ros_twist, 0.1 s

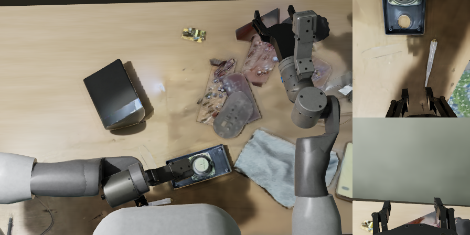R 576 -237 250, 96 13 -25, 13 -99 -1, 72. L 196 89 101, 3 -3 -100, -94 -33 -2, 30. Camera 112 3 1172, 24 -1 -97, -3 -100 0

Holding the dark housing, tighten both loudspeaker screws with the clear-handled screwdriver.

right_twist: {linear: {x: 0.000, y: 0.000, z: 0.000}, angular: {x: 0.00, y: 0.00, z: 0.00}}
right_gripper: {position: 0.072}
left_twist: {linear: {x: -0.061, y: -0.001, z: -0.014}, angular: {x: 0.31, y: 0.16, z: -0.08}}
left_gripper: {position: 0.029}
